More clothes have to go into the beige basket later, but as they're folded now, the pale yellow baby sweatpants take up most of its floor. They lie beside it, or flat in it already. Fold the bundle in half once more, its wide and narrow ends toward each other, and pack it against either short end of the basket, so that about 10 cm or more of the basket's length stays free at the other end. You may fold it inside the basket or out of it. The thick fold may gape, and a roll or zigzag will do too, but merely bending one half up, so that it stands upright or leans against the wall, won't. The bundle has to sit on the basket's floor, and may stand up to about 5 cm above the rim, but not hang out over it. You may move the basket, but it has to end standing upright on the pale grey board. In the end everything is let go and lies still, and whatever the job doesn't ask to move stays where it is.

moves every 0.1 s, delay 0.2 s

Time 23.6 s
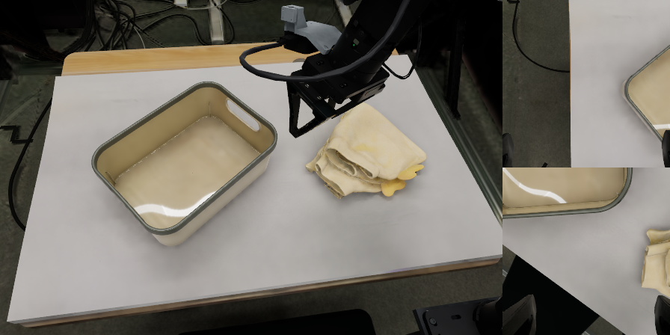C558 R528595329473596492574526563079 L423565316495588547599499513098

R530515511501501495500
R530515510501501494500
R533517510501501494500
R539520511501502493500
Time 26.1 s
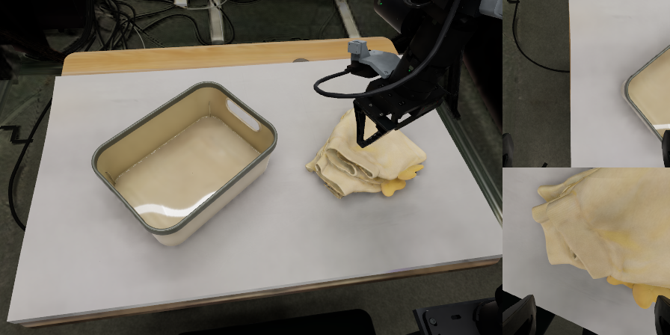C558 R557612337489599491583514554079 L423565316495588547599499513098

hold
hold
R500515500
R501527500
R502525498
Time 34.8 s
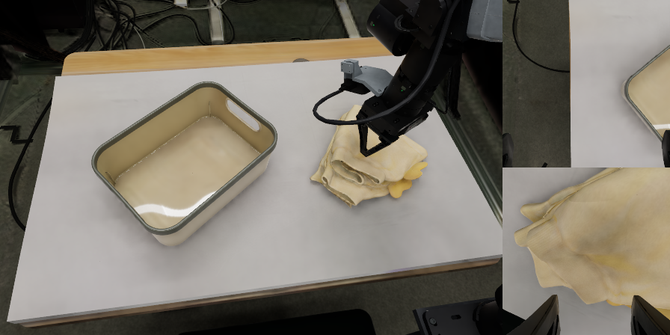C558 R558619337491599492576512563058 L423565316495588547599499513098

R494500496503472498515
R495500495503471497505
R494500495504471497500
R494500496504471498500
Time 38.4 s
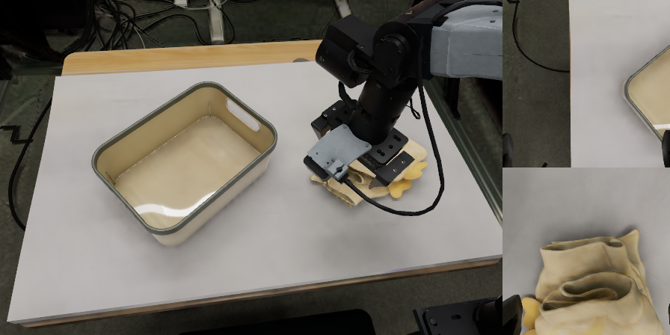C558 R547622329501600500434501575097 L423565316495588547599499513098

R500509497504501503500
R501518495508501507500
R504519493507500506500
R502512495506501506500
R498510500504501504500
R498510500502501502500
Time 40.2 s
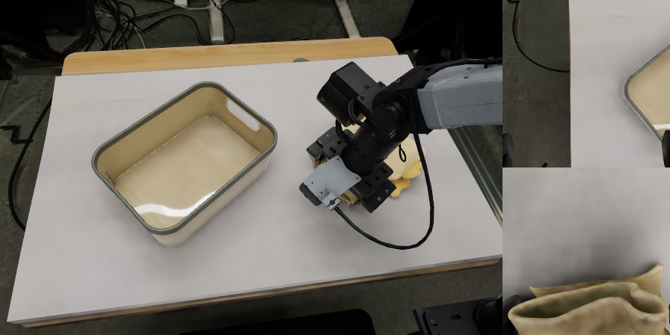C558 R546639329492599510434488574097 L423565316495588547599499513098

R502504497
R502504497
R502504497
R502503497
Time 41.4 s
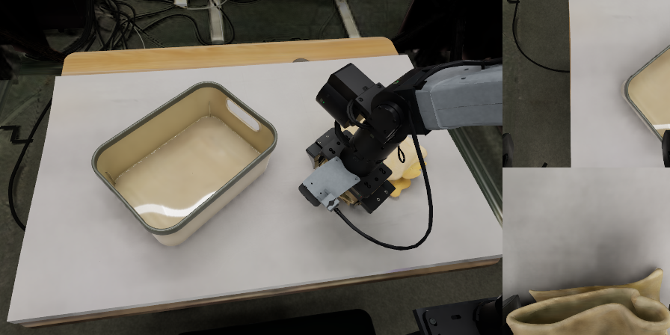C558 R546639329492599510434488574098 L423565316495588547599499513098

R501502498
R501502498499501500460
R501501498499501500460
R502501498499501500460
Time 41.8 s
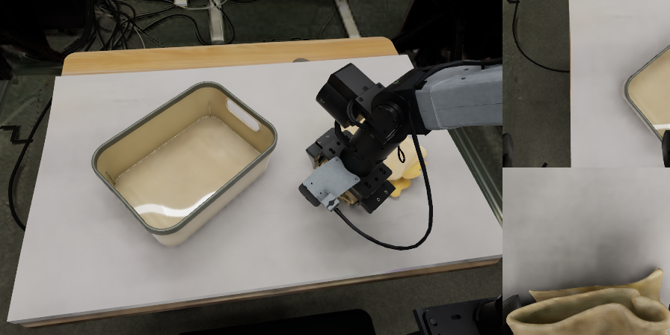C558 R546639329492599510434488574084 L423565316495588547599499513098

R501500499499501500460
R501500499499501500460
R501499499499501500460
hold
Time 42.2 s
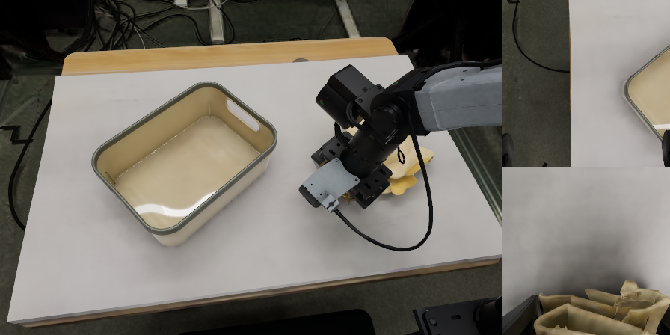C558 R546640328493599509434488574073 L423565316495588547599499513098

hold
hold
hold
hold
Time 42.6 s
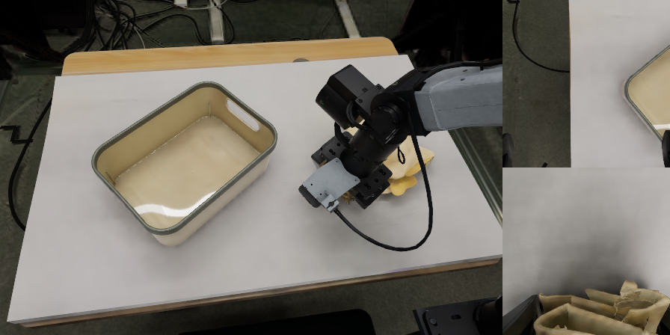C558 R546640328493599509434488574073 L423565316495588547599499513098

hold
R499491500
R499482500
R497470503502500502490
R492458511505499505490
R489445516508499507490
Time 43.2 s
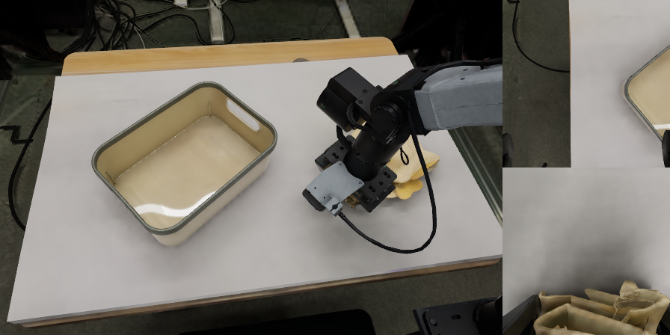C558 R549640325497600504434495575073 L423565316495588547599499513098

R489438518510499508490
R491437518510499509490
R493437518510499508490
R494438517510498508490
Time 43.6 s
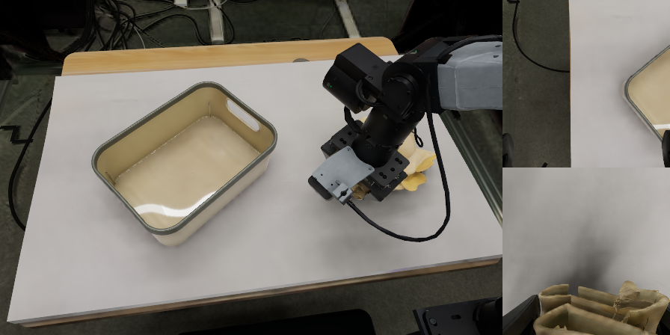C558 R549627325497600504434495575073 L423565316495588547599499513098

R495437517510498507490
R495452515509498507490
R494467513509498506490
R496479509507497504490
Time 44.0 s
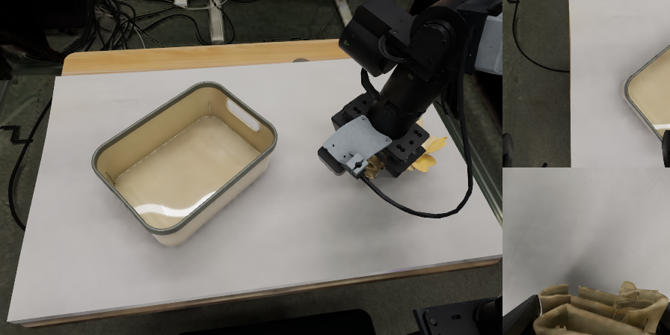C558 R549613327494600506436492576073 L423565316495588547599499513098

R497482508507497504490
R496482509507497504490
R497482508507497504490
R497484507506498503490
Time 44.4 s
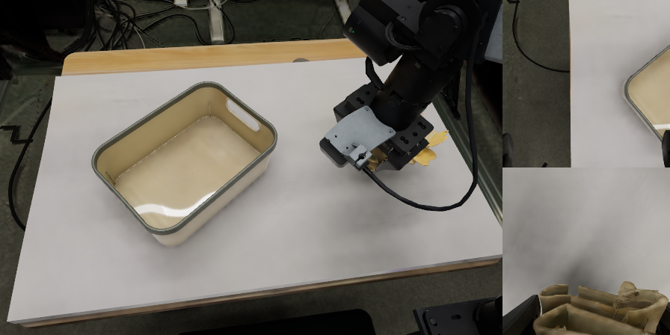C558 R548610328493599507435490576073 L423565316495588547599499513098

R499489505504499502490
R500495503
R501499502
hold
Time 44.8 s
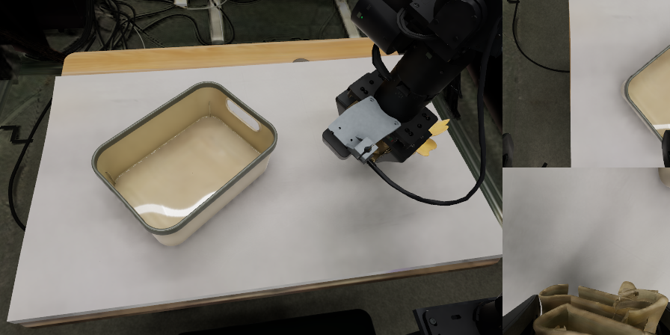C558 R547606330489599512434484574073 L423565316495588547599499513098

hold
hold
hold
hold
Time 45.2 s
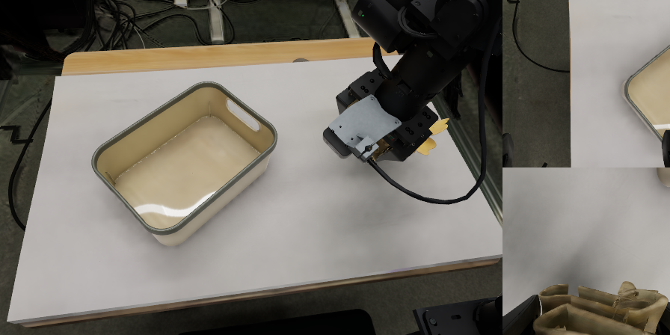C558 R547606330489599512434484574073 L423565316495588547599499513098

R490487499500499499490
R479474498499498498490
R469466500499497499490
R464469500498497498490
R462473499498498498490
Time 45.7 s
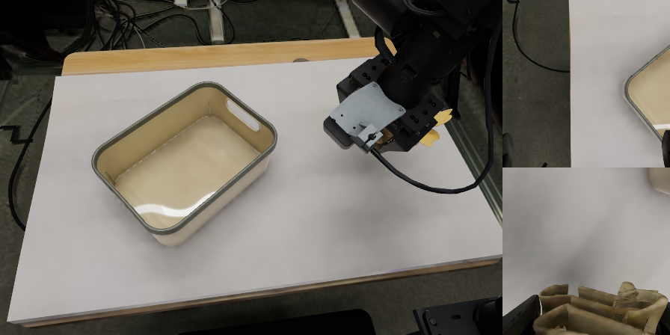C558 R545598329489599511433484572073 L423565316495588547599499513098

R459476499499498499490
R457484499500500501490
R456490500501501503490
R464498499501502502490
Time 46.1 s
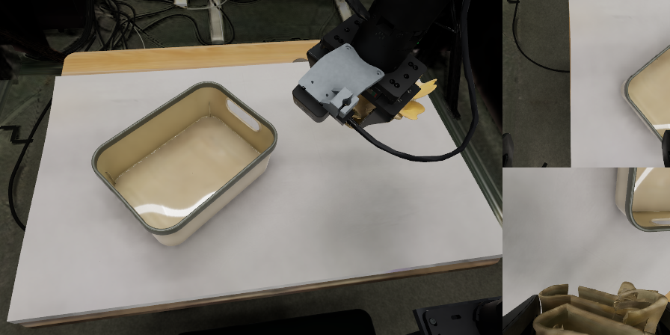C558 R532586329488599510429484569073 L423565316495588547599499513098

R463500498501503503490
R460500498502503503490
R462501498502503503490
R461503497501503503490
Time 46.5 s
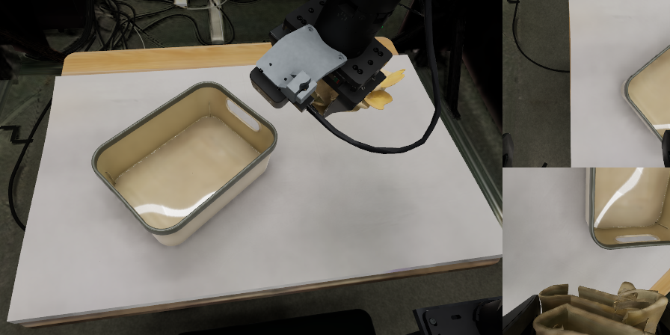C558 R518580329481597515430476567073 L423565316495588547599499513098

R459502498501503504490
R461503498501502504490
R460505496499503505490
R457506495498503507490
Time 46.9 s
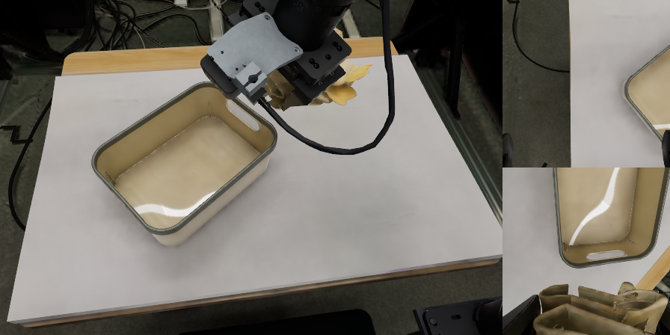C558 R506577329474595518432469567073 L423565316495588547599499513098

R462507494497503506490
R459509492495502508490
R457509491494502510490
R459509490493502511490
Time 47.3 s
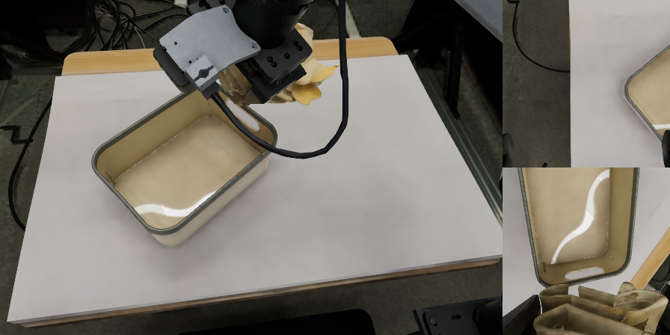C558 R495575329467592520436462567073 L423565316495588547599499513098

R462510488490501510490
R466510488489500509490
R469511489489500509490
R472512488490499507490
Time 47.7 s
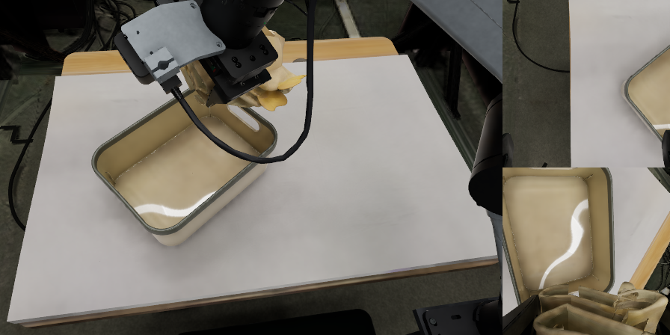C558 R486575328457589518442458570073 L423565316495588547599499513098

R479512488491499504490
R481515489488498504490
R481514489486498506490
R480512489484498507490
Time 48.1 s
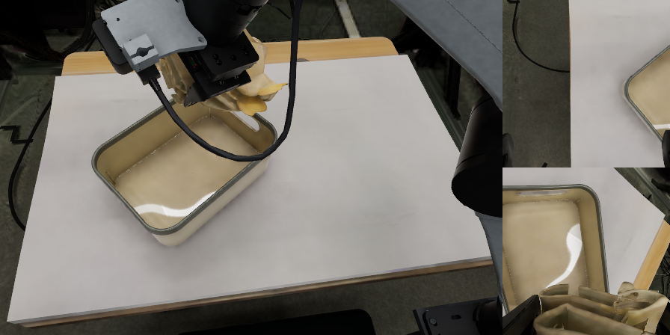C558 R481574327450586514446457572073 L423565316495588547599499513098

R484513490486498505490
R485514493483498506490
R484513494480497508490
R485515494481497507490
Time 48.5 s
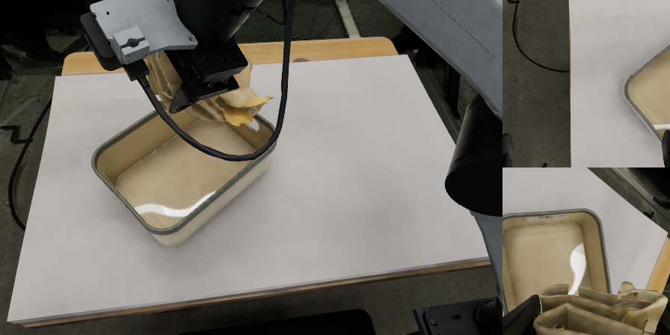C558 R477574325444583504447460575073 L423565316495588547599499513098

R488519493484497503490
R490520491488498500490
R491519492491498499490
R492519494492499498490
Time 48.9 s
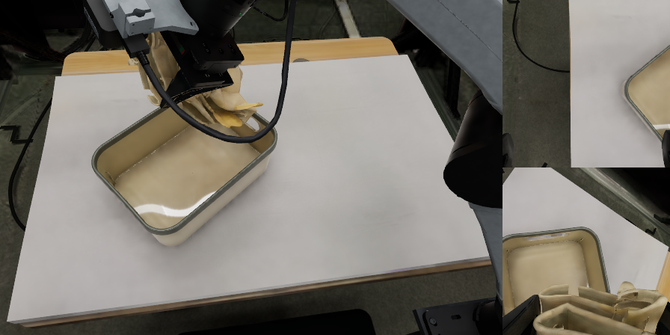C558 R475572325437578494449464578073 L423565316495588547599499513098

R493518495493499498490
R494516496494499498490
R496511497497499499490
R498505498
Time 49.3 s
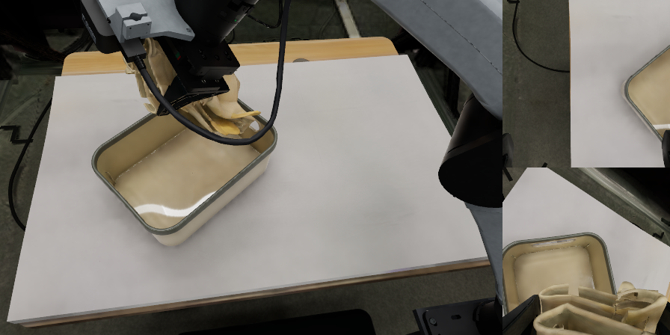C558 R474575324438578491448468580073 L423565316495588547599499513098

hold
R501494499
R501493499
R501493500
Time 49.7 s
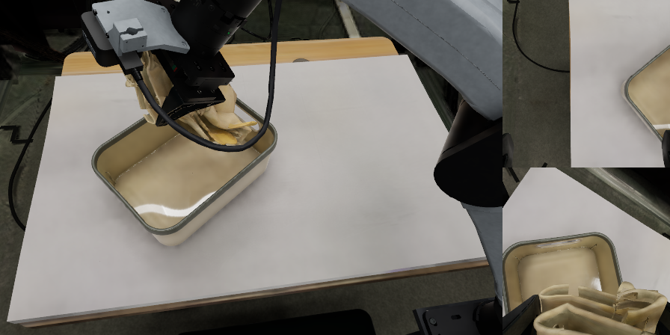C558 R473579324439579488447472580072 L423565316495588547599499513098

R501494500501500501460
R501494500501500501460
R501494500501500501462
R501494500501500501472
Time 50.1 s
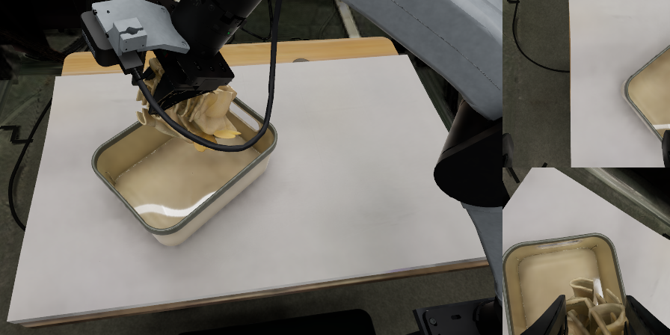C558 R473579324439578488447472580029 L423565316495588547599499513098

R501495500501500500473
R501496500501500500473
R499499502
R499507502
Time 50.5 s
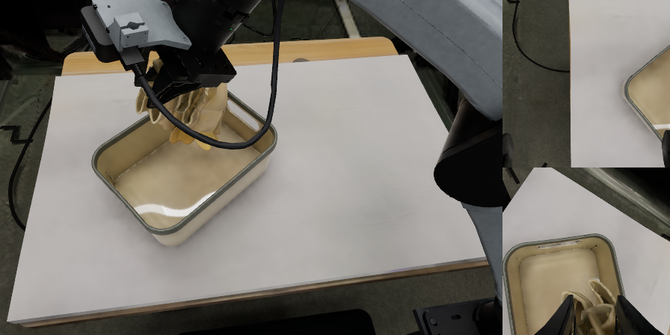C558 R474577323438578488448471580028 L423565316495588547599499513098

R499507502
R499507501
R499506501
R499507502
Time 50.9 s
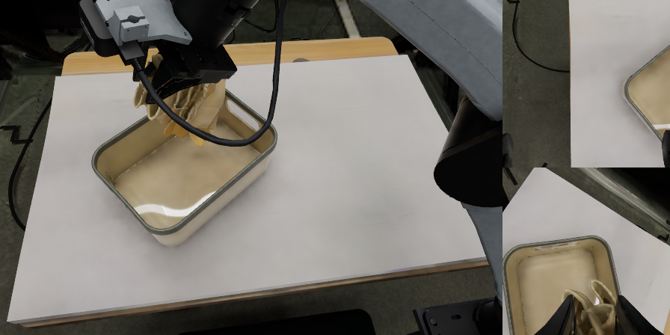C558 R474576323438577489448470580028 L423565316495588547599499513098

R502507499493498501490
R504506496487495503490
R507504492481492505490
R508498490478490507490
R508502488477489508490
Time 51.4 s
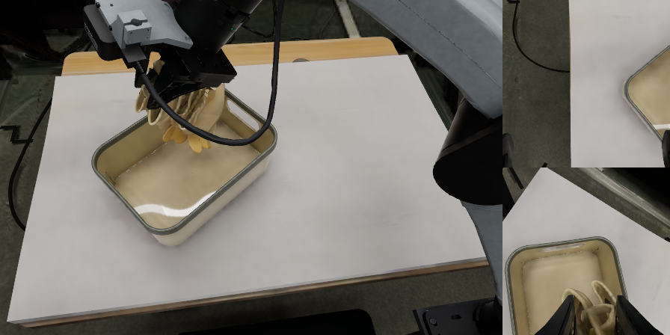C558 R475577324437575481447476581028 L423565316495588547599499513098

R504502489477488511490
R505501491477487513490
R505501493477487514492
R506506495477488513492
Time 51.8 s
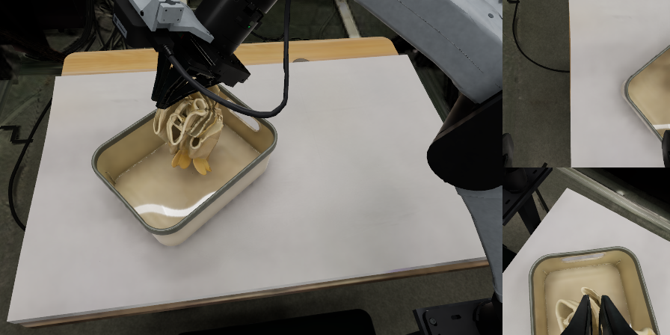C558 R478580323435566461441489580008 L423565316495588547599499513098

R505506496479489515492
R500500500500500500492
R500500500500500500492
R500498501
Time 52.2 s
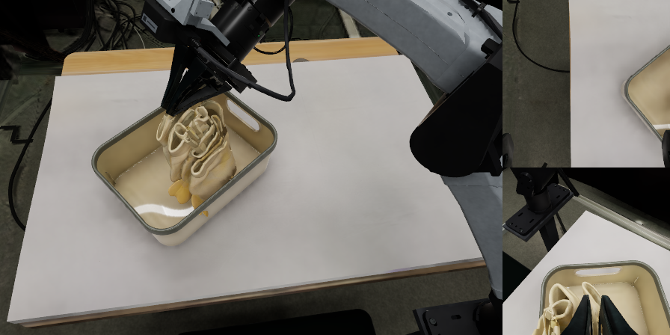C558 R480585324435554447436498576008 L423565316495588547599499513098

R500494499
R500494499
R500494499
R500494498
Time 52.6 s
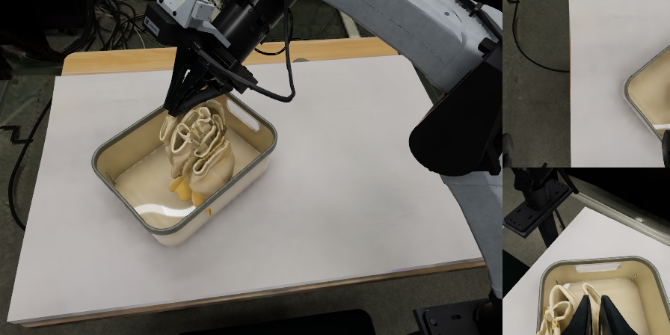C558 R480585325435555448436498577008 L423565316495588547599499513098

R496493501499502501492
R493491504499504501492
R489492507498505502492
R486497509497506501492
R485502511495506501492
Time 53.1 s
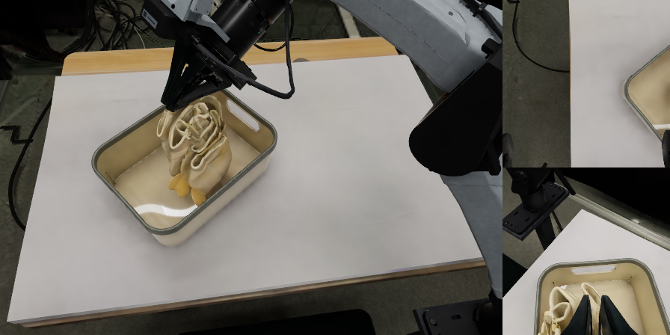C558 R479583326433555450438496578008 L423565316495588547599499513098

R484503512494506501492
R485502510494506502492
R487499509494506503492
R491499504492505501492
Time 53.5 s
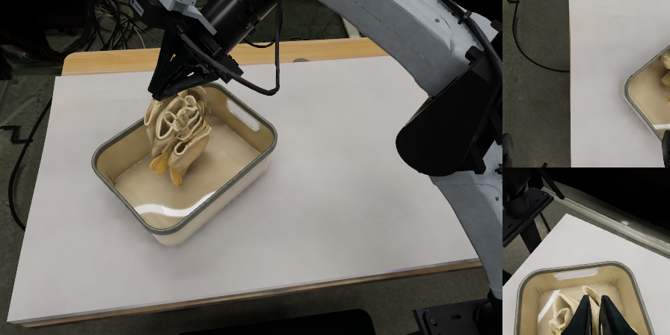C558 R474583330429553454443494582008 L423565316495588547599499513098

R497497499492503500492
R497495499493502501492
R496497500494502501492
R495497500494502501492
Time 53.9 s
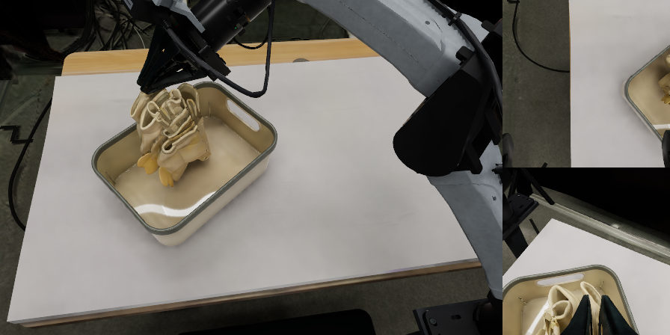C558 R470584333425550457447494585008 L423565316495588547599499513098

R494499501493502501492
R495500501494501501492
R496501500494500501492
R497500499495500501492
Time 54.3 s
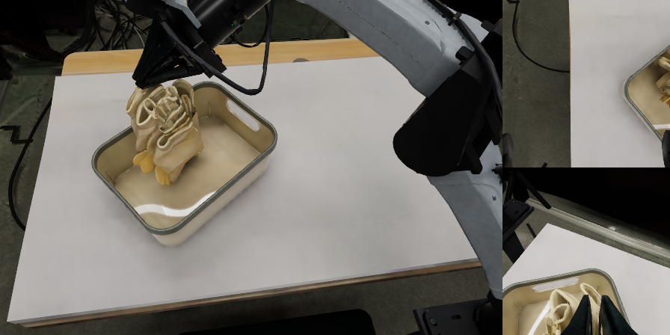C558 R469583334424549458449495586008 L423565316495588547599499513098

R498499498496499501492
R499499497496499501492
R499499497497499501492
R500500497497499501492
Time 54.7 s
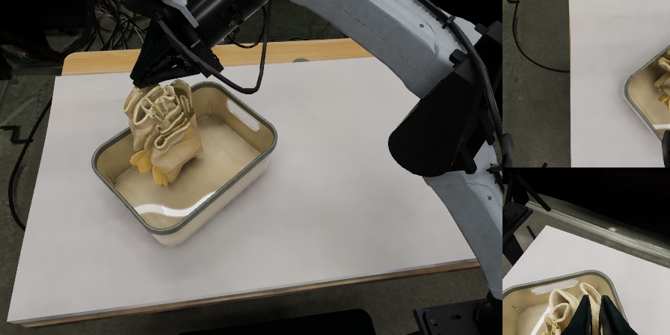C558 R468583335423548457450496586008 L423565316495588547599499513098

R500501498
R501501498
hold
hold
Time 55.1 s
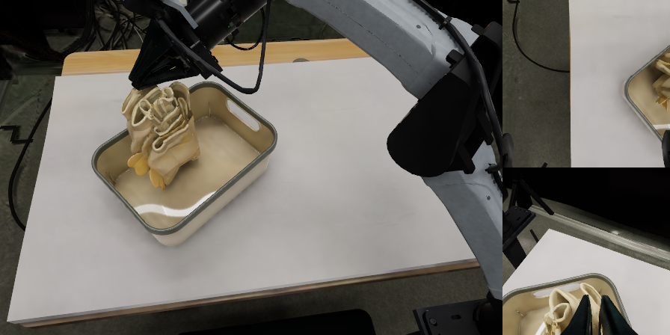C558 R468584334423546455449498586008 L423565316495588547599499513098

R501497500
R501496500
R501496500
R501496500
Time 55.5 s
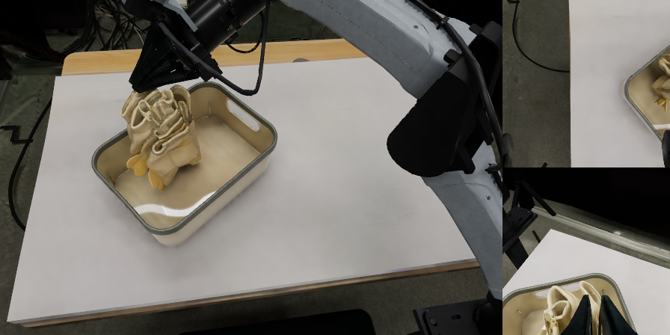C558 R468585334423545455449499586008 L423565316495588547599499513098

R501496500
R501495500
R501496500
R500496500
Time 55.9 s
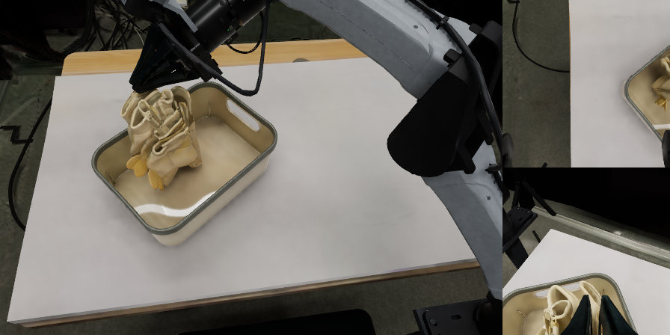C558 R468585334423545455449499586008 L423565316495588547599499513098

R500496500
R500497500
R500497500
R500497500
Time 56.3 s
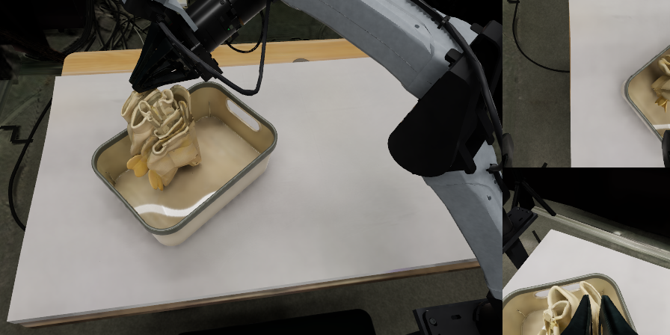C558 R468584334423545455449499586008 L423565316495588547599499513098

hold
hold
hold
hold
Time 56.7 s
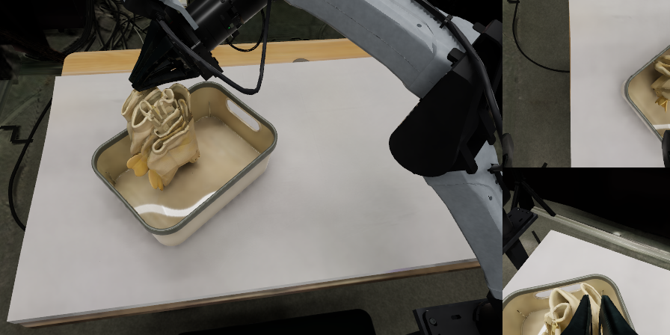C558 R468584334423545455449499586008 L423565316495588547599499513098

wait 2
R503501498498495505492
R506502495496490510492
R509504492494486514492
R512505494492485516492
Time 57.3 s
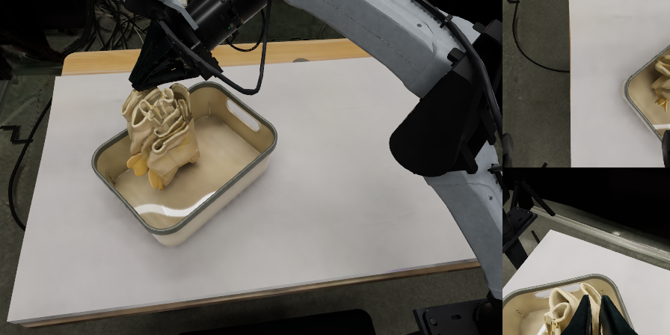C558 R468584333423544453447498585008 L423565316495588547599499513098

R515508498493487515492
R515512502494489514492
R515518505496492511492
R516521508498494509492
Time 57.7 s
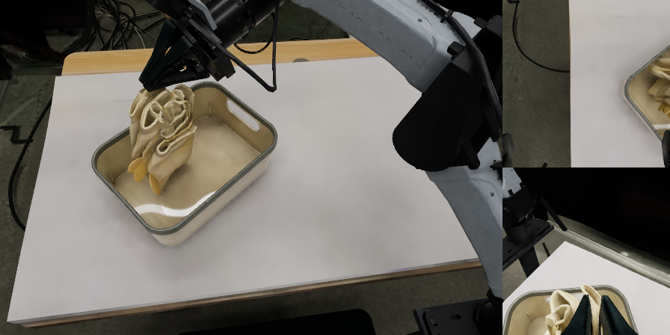C558 R473581332424532443438494579008 L423565316495588547599499513098

R517521508499496508492
R518521509499496508492
R519520509499497507492
R517515510502498509492
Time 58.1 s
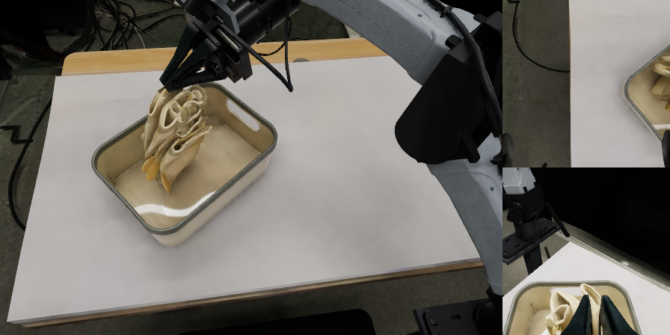C558 R479585334425528441436491576008 L423565316495588547599499513098

R514519512502499508492
R514519509499499505492
R512517508
R508517508
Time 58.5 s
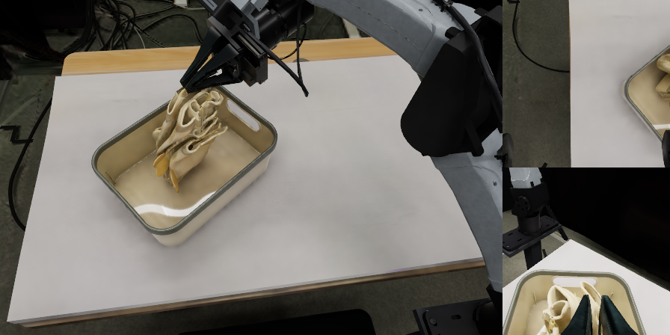C558 R485586337424523440436485576008 L423565316495588547599499513098

R505518509501500502492
R504520509
R506523509498501500492
R507524509
